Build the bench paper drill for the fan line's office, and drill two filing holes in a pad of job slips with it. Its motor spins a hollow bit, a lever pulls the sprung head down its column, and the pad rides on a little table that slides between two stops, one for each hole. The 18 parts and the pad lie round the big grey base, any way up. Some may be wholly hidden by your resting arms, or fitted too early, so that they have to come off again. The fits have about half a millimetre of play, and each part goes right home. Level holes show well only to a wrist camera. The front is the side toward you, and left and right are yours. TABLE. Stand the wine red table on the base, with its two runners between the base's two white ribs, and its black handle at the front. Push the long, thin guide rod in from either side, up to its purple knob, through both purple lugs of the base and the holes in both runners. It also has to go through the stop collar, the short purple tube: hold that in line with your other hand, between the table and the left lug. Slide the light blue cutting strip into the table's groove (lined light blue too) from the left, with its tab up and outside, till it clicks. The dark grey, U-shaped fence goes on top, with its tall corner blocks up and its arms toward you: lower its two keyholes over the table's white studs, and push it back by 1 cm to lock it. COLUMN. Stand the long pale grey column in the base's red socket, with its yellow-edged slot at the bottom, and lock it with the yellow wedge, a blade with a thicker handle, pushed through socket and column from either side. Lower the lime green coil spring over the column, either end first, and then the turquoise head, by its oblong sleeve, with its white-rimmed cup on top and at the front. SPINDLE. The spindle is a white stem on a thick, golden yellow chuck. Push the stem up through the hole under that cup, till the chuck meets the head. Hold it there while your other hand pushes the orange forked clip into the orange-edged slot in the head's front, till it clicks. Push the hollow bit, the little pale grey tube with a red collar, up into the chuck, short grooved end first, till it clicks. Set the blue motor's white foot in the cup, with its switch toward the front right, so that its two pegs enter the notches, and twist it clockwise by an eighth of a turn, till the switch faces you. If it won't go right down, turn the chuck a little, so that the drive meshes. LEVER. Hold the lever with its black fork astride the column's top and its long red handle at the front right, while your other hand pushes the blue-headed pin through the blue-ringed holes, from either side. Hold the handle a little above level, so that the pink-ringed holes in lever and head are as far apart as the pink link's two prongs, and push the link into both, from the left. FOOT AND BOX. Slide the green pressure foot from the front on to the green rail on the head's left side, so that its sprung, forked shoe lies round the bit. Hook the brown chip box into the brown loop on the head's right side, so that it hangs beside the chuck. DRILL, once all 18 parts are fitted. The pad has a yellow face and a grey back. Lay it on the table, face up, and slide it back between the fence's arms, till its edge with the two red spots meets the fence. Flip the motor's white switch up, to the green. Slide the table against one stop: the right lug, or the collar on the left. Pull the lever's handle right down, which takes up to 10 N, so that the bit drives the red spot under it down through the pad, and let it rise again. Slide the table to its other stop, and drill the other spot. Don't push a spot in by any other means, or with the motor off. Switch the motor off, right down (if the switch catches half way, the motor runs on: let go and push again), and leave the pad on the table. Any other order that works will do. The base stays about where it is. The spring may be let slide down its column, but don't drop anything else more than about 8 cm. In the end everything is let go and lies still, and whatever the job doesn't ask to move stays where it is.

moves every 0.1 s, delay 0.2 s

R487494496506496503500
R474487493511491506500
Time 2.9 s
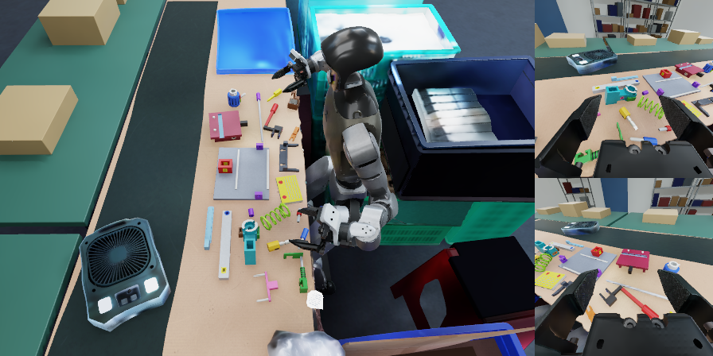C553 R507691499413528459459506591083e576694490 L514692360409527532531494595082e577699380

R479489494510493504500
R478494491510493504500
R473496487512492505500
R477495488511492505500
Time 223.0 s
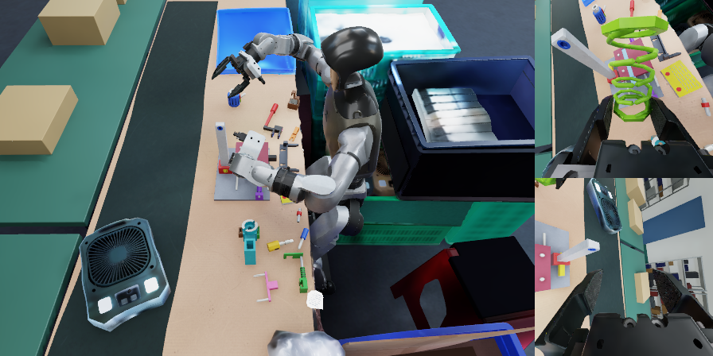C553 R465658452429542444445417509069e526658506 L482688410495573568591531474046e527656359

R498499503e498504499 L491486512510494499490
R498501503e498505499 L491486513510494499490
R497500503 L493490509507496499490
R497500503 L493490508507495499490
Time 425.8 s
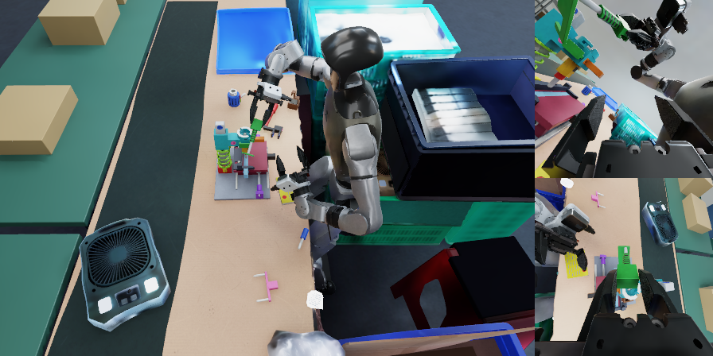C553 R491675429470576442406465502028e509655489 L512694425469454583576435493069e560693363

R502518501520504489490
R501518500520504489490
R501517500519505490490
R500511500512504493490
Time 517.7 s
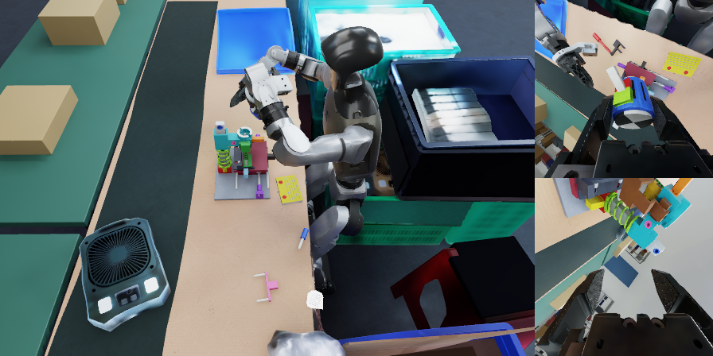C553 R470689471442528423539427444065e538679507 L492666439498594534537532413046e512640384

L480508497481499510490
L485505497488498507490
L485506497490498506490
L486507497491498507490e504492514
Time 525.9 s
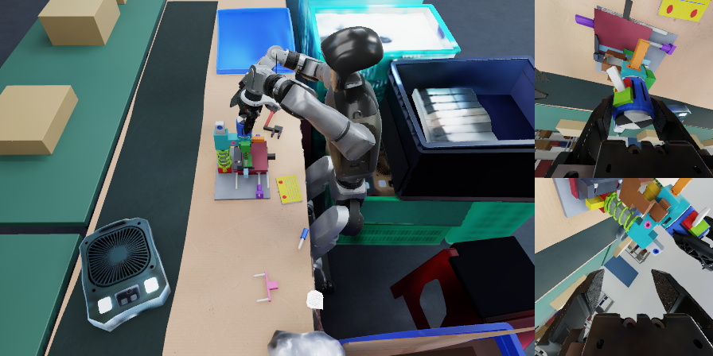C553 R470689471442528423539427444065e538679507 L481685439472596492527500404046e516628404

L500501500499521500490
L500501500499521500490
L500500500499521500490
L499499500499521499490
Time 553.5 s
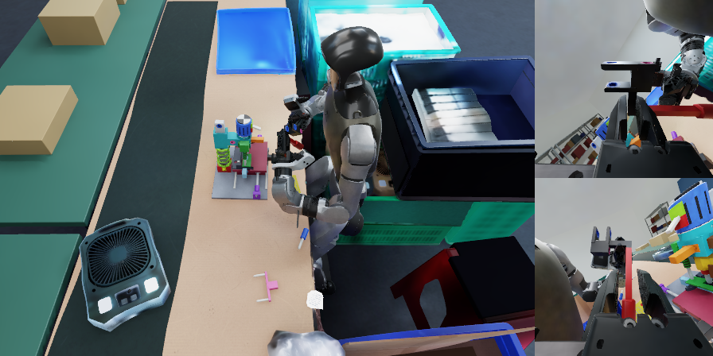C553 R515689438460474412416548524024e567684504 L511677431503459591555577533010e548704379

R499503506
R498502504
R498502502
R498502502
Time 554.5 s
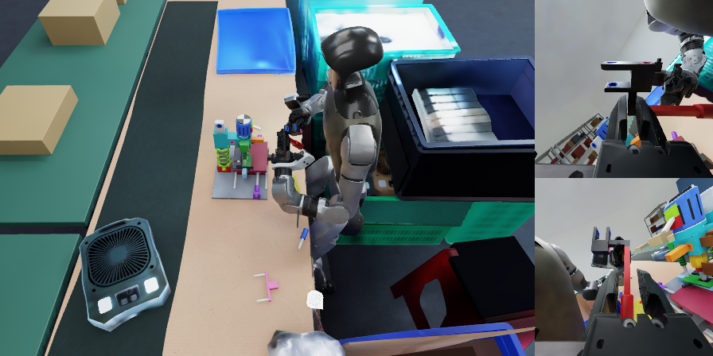C553 R515690440460475412416549524024e568682505 L511677431503458591555577534010e548704379

hold
R499498502502500502500 L500499495501500499491
R498495505503500504500 L499497489
R497493506503501506500 L499496485501500498491
R497490507502501508500 L500496483502500497491
R498490506502501508500 L500495483502500497491
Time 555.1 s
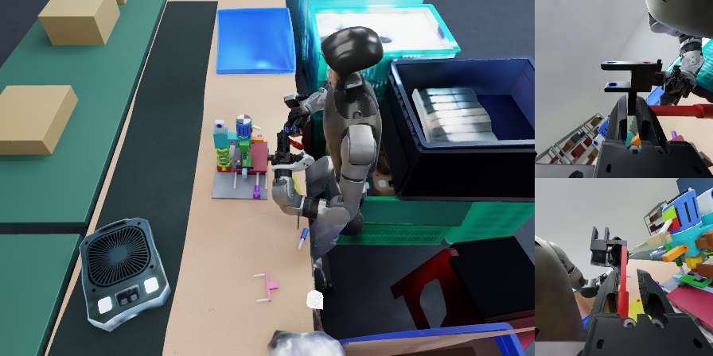C553 R514689442460477411415545527024e567681506 L511677428502458591556575534010e548703377

R499492505501500507500 L500495486
R498491503502500507500 L498495487503501498491
R496490503502501507500 L497495486504501496491
R495490503503501508500 L495495484505501494491
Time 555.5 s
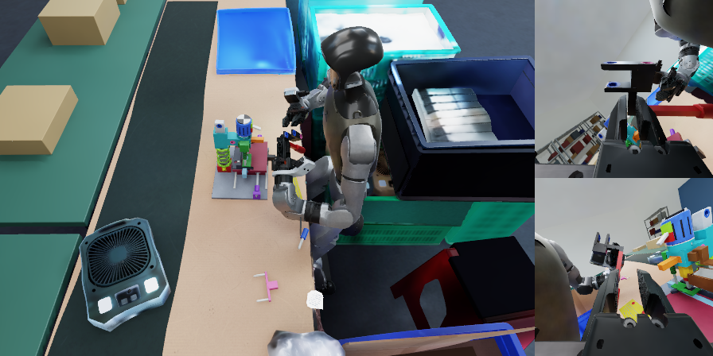C553 R514686444461475411412538528024e567680507 L510675423500455589559573536010e549701373

R495489503503501509500 L494495484504500493491
R495489502504501509500 L494495484504500492491
R497491501502500507500 L495497489503500495491
R496489501503500508505 L495496490504501494491
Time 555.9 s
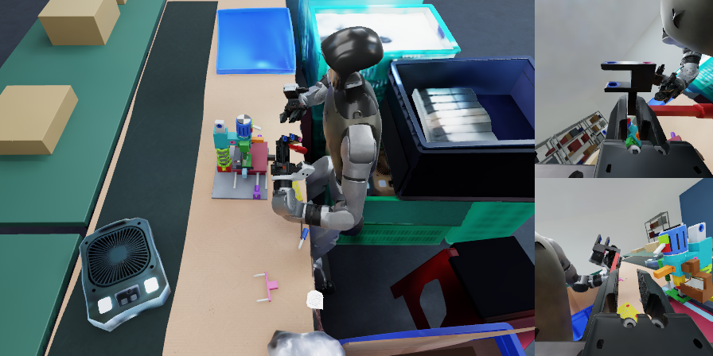C553 R512683445461475411410530532024e566679508 L509673417497450587565565539010e549700371

R494487501504501510505 L493496490505501493491
R493485501505501512500 L491496488506501490491
R494486501504501512500 L491497489505500491491
R493486501504501511500 L491498491504500491491
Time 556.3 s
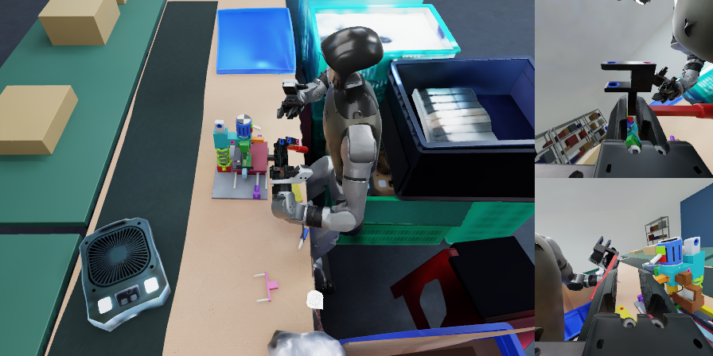C553 R509680446462475411408520534028e564678509 L507672414494445583570557543010e550699369

R492486501505501512500 L491498492505500491491
R492485500505501513500 L491497491506501490491
R493486500505501511500 L492497492505501492491
R493486500505501511507 L492497494505501492491
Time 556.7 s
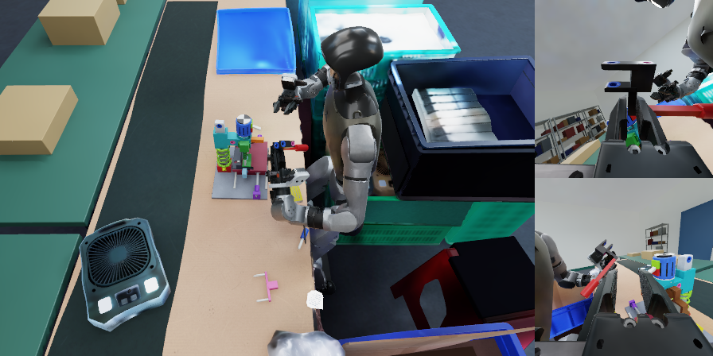C553 R507675446464474410407507535028e562677509 L504671411488440579576545546010e550699369

R492485500505501511507 L491497495505500491491e503502502
R491485500505502512500 L491497494505500491491
R492487500505502511500 L492497494505500492491
R492487499505502511500 L492497495505501492491
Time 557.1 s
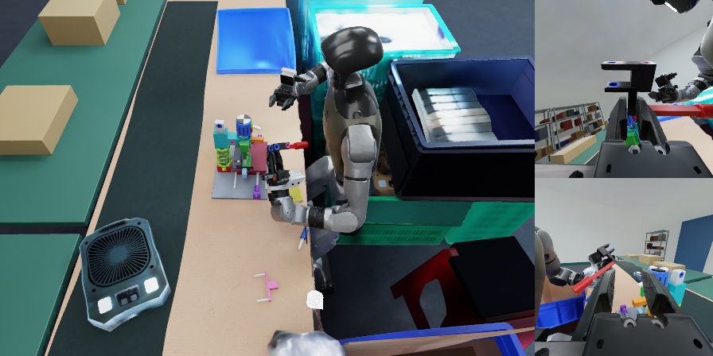C553 R504670446466475410407495537034e559676510 L501670409481437575581533548010e551699369

R491486499505502511500 L492497496505501492491
R490486499505502512500 L491497496505501491491
R490486500505502511500e490503500 L492498496505501492491
R489487500506502511505 L492498497505501492491
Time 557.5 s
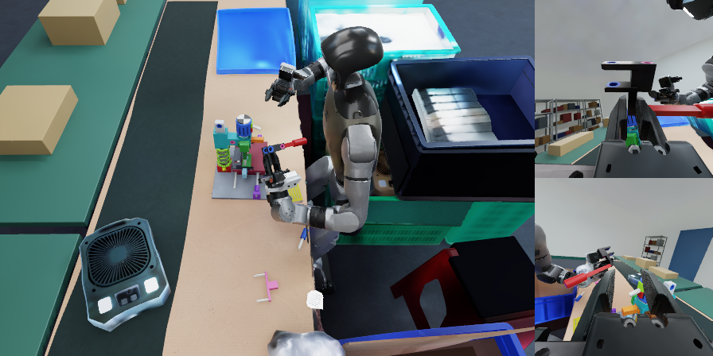C553 R502665446468474409409482537034e556676511 L498669407475433570585520549010e552699369

R489487500506502511505 L492498498505500492491
R489487499506502511500 L492498499505501492491
R488487499505503511500 L492498499505501492491
R488487498505503510500 L492498499505501492491
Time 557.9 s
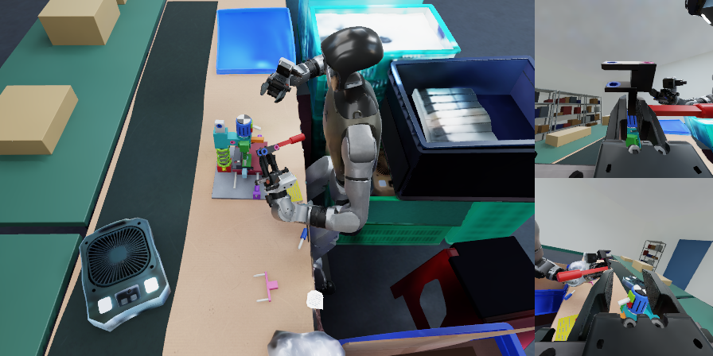C553 R499661445470476408412469537039e551676511 L495669406468431565586507550010e552699369

R488487497505503510500 L493497499504501492491
R488488496505503509500 L493498500504501492491
R488488495504503509500 L493498500504501493491
R490491497503503507500 L495498500504501495491
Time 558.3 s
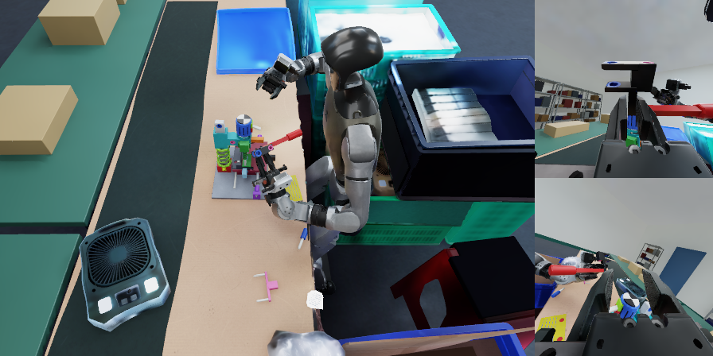C553 R495656444471476407417458537039e547675511 L492669406461431561587494549010e553699368

R493495499502502504500 L491497501506501491491
R495498501502502502500 L487497501509501487491
R496498501 L491497502506501490491
R497498501 L491498503506501490491
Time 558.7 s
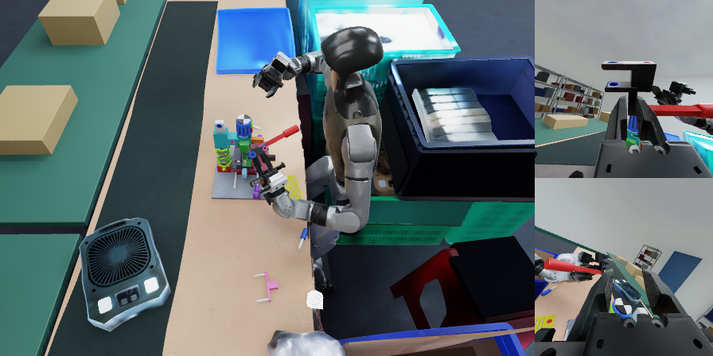C553 R494654442471477407419453536039e544675510 L488669405452432555585479548010e553699368

R497498501 L488498504508501488491
R498498501 L490497503506501491491
R498498502 L490496505507502491491
R498498501 L489496507507502489491e498505507
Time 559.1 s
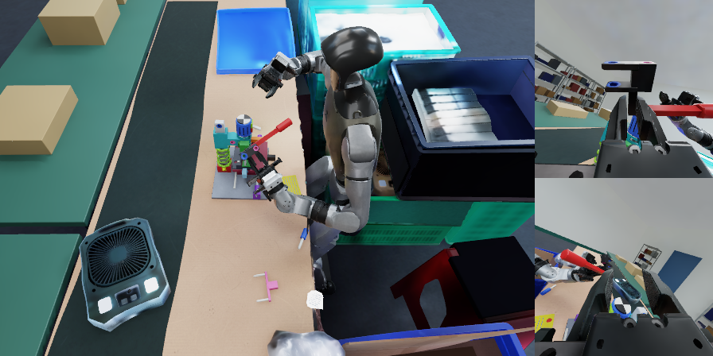C553 R493654442471478407420452537039e544674510 L484669406443434549581462545010e553699369

R499499501 L491496507507501491491e499505508
L491496508506501492491
L490496508506501491491
L489496511507502490491
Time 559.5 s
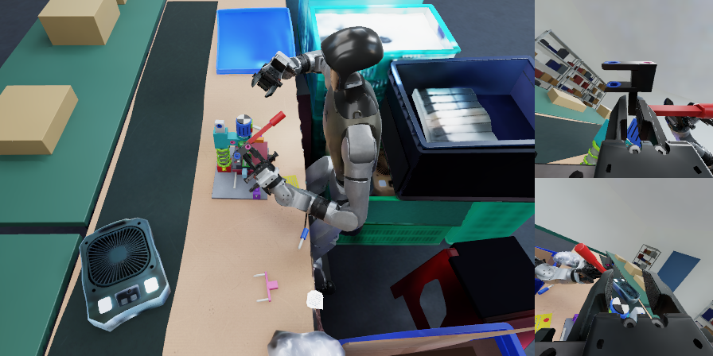C553 R493654443470478407421452537039e544674510 L480669408434438544576448540010e552700371

L491496513506501491491
L492496514505501493491
L493496515504501495491
L494496514503501495491
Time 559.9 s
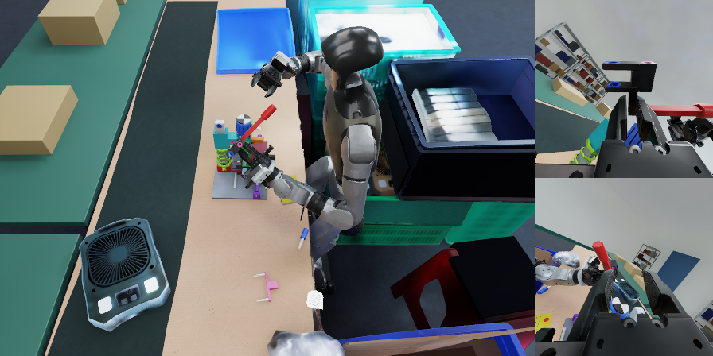C553 R493654443470478407421452537039e544674510 L475669412427444539568435534010e550702373

L495496512503501496491
L498495509
L499495509501500500491
L499495509
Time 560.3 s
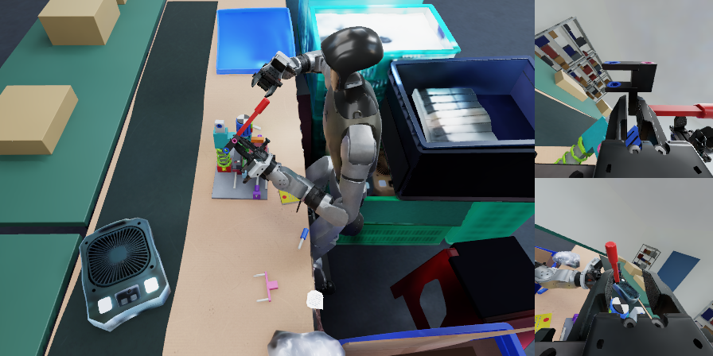C553 R493654443470478407421452537039e544674510 L473669416423448537563428529010e547703376

L500495510499500501491
L500495509
L500496508499499501491
L500495508
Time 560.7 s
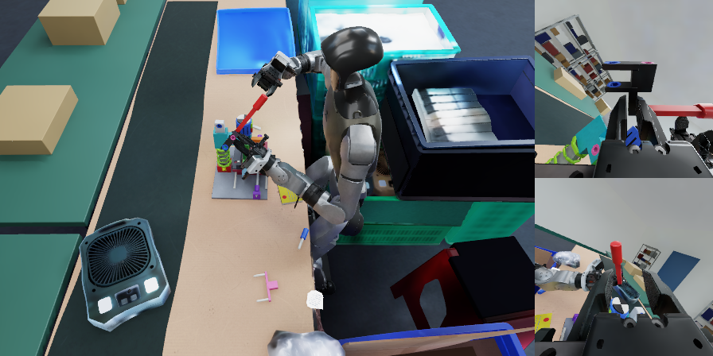C553 R493654443470478407421452537039e544674510 L472669419422449537561426528010e546704379

L499496507
L499495506499500502491
L500496506
L500496506e499503508
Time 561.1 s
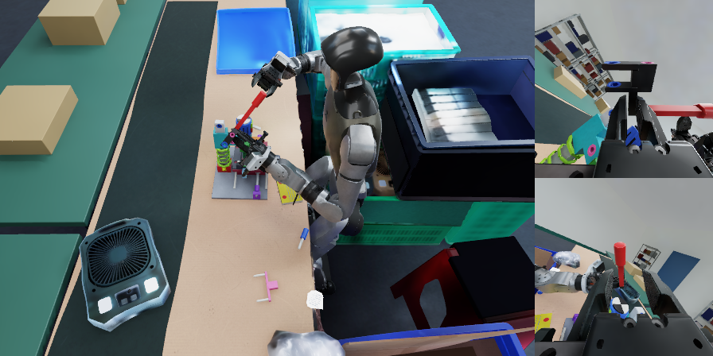C553 R493654443470478407421452537039e544674510 L472669421421450536560425527010e545704381

L500496507499499502491e499503509
L500495506499499502491
L500496505
L500496506499500501491
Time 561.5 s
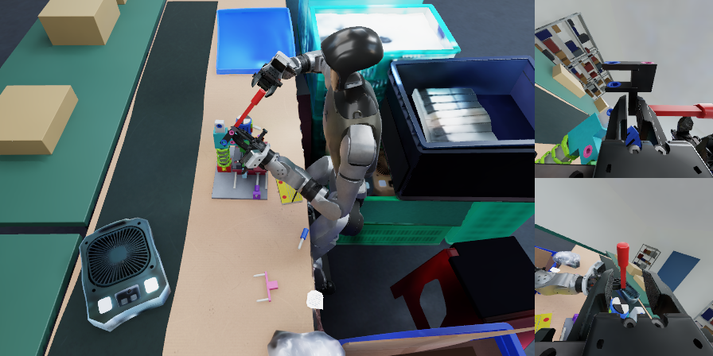C553 R493654443470478407421452537039e544674510 L471669423421450536560424527010e545705383

L500496507
L500495507
L501495505
L501496503
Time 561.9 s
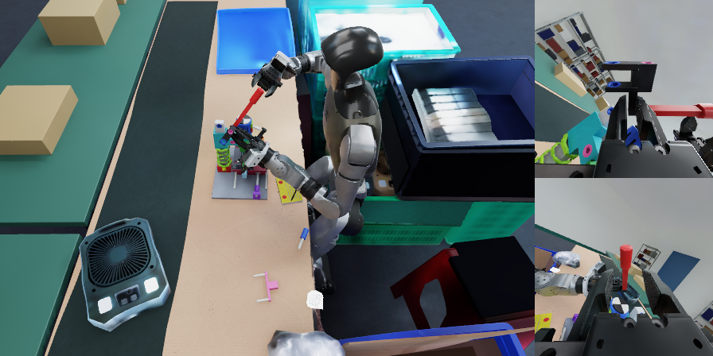C553 R493654443470478407421452537039e544674510 L471669424420452536559423527010e544705383

L501495502
L501495502
L502495501
L502495501
L501496501
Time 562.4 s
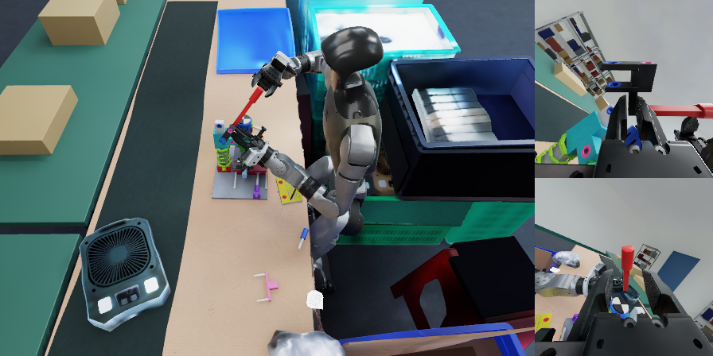C553 R493654443470478407421452537039e544674510 L471669425420452536559424527010e544705384

L501497501
L501498500
hold
hold
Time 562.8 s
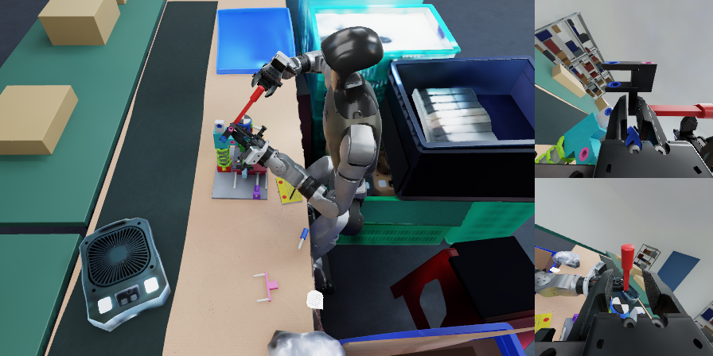C553 R493654443470478407421452537039e543674510 L471668425421450537560425528010e544705384

R497498492
R494497486
R494498483
R495501485
R497500487
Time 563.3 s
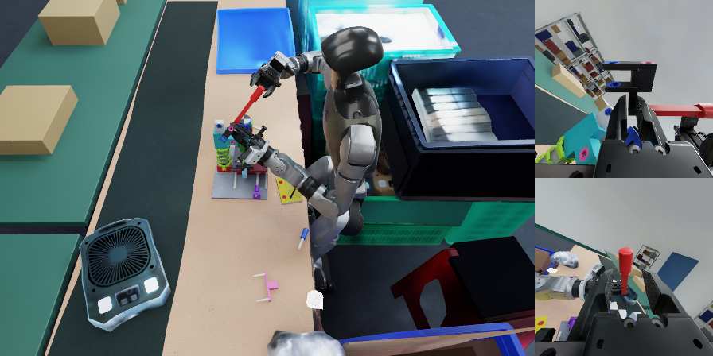C553 R491652439470478407422450537039e540674510 L471668425421450537560425528010e544705384

R498500489
R499501493
R499500494
R499499494
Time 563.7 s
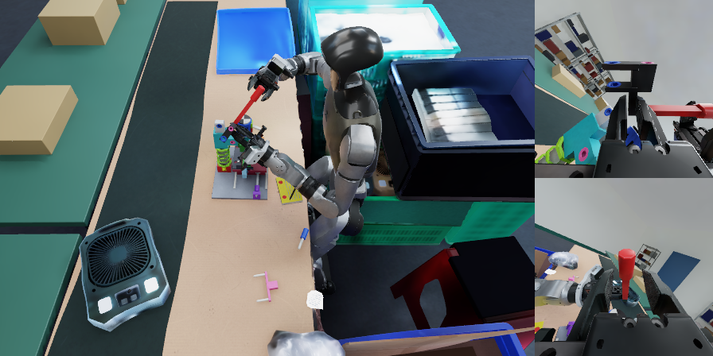C553 R490652436470478407421451537039e537675508 L471668425421450537560425528010e544705384

R499498493
R499499492
R499499493
R500500495
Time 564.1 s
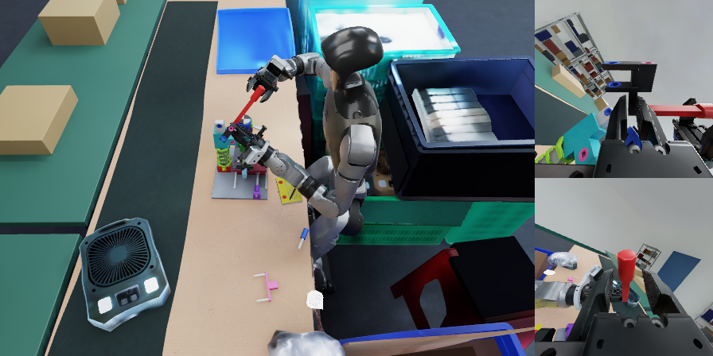C553 R489652434470478407421451537039e535675508 L471668425421450537560425528010e544705384

R501500497
R501500498
R501499498
R501499498499499501461
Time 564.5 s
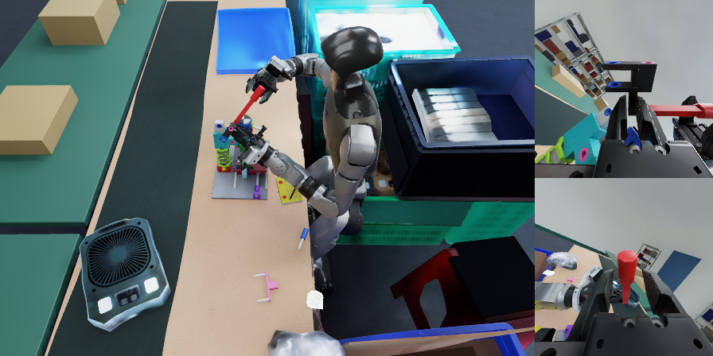C553 R489652433470479407421451537039e534675507 L471668425421450537560425528010e544705384

R501500499499500501461
R501500499499500500476
R500500500500500500481
R500500500500500500481
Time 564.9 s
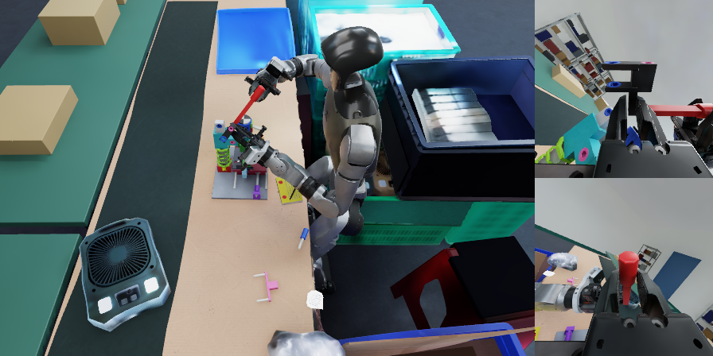C553 R489652433470478407421451537020e534676507 L471668425421450537560425528010e544705384

R500500500500500500481
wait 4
L500500501500500500515
L500500501500500500515
L503503499500500500512
L506504498
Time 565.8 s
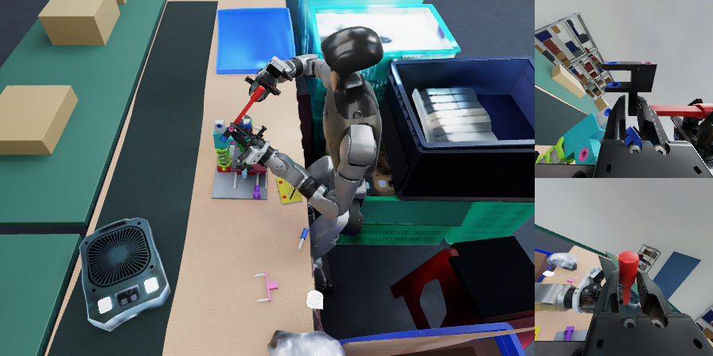C553 R489652433470478407421451537020e534676507 L471668425421450536560425528022e544705384

L508505497
L508504497
L508504498
L507503498
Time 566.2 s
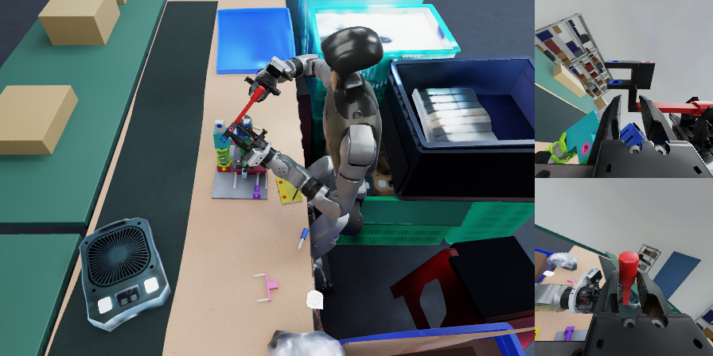C553 R489652433470478407421451537020e534676507 L473670424421450536560425527024e546705384

L506502499
L506502499
L506503499
L505503499
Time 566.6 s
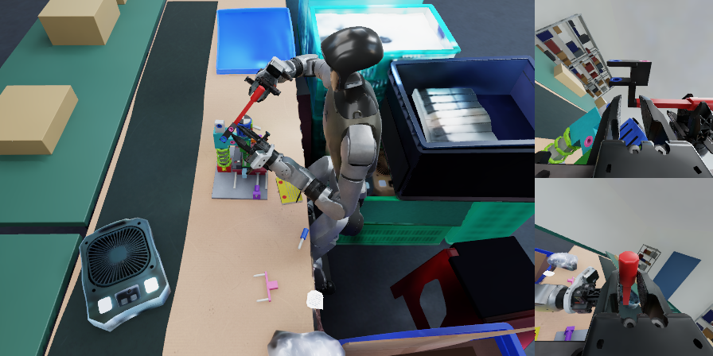C553 R489652433470478407421451537020e534676507 L475671423421450536560425527024e548706383

L505503499
L505503499
L506503498
L506503499
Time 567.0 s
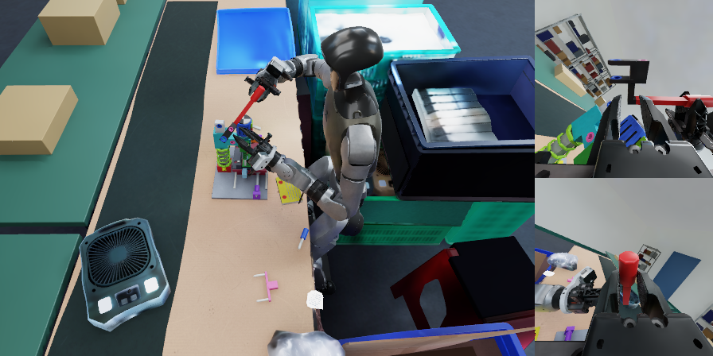C553 R489652433470478407421451537020e534676507 L476672423421450536560425527024e550706382

L506503499
L505503499
L505504499
L505503499
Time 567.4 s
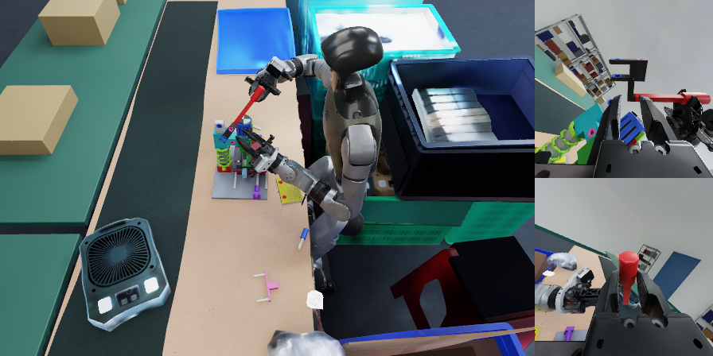C553 R489652433470478407421451537020e534676507 L478672422421450536560425527024e552706382

L504502500
L503501500
L502501501
L501501501
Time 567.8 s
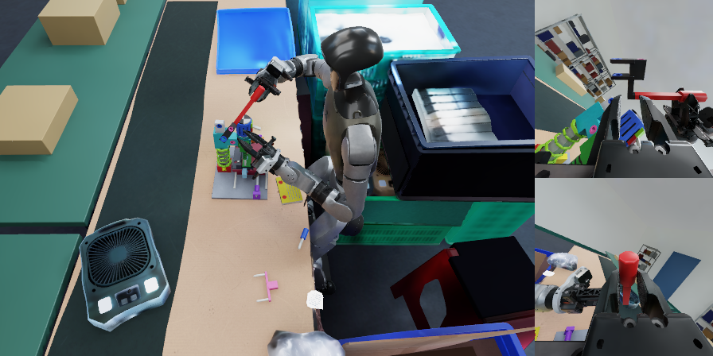C553 R489652433470478407421451537020e534676507 L479673421421450536560425527024e554705381

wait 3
L506503497498501500500
L511505494496502500500
L513504493495503501500
L513502492496503501500
L513503492496503501500
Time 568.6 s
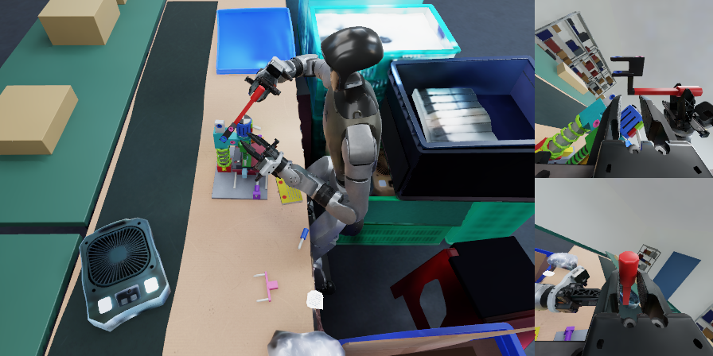C553 R489652433470478407421451537020e534676507 L482675420422451540561427530024e556704378

L513503491496503500500
L508501494
L507502493497503501500
L508504492494504501500
